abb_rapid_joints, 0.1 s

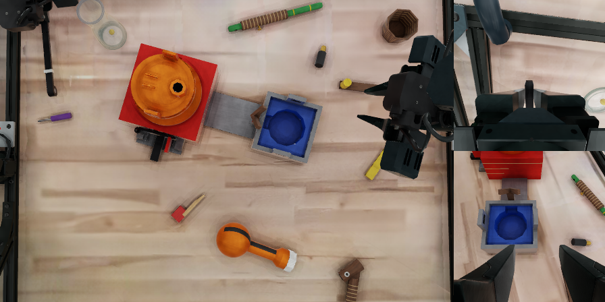R joints -20 56 53 -48 -4 -3, 88 -204 218, 18 62 -77, 96 -29 -1, 35. L joints 75 115 78 -66 3 158, 290 365 37, -24 -3 -97, 11 -99 1, 11. Camera -4 4 865, 4 1 -100, -1 -100 -1
T_ROB_R: MoveAbsJ [-19.9,56.1,52.6,-47.6,-3.6,-3.5], vmax, fine, tool0;
T_ROB_R: g_MoveTo 35.1;
T_ROB_L: MoveAbsJ [75.3,115.1,77.6,-66.5,2.7,158.4], vmax, fine, tool0;
T_ROB_L: g_MoveTo 11.4;

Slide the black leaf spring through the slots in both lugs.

T_ROB_R: MoveAbsJ [-20.6,57.8,52.3,-39.3,-13.6,-18.4], vmax, fine, tool0;
T_ROB_R: g_MoveTo 29.5;
T_ROB_L: MoveAbsJ [77.7,106.0,79.2,-73.2,6.8,155.3], vmax, fine, tool0;
T_ROB_L: g_MoveTo 0.0;
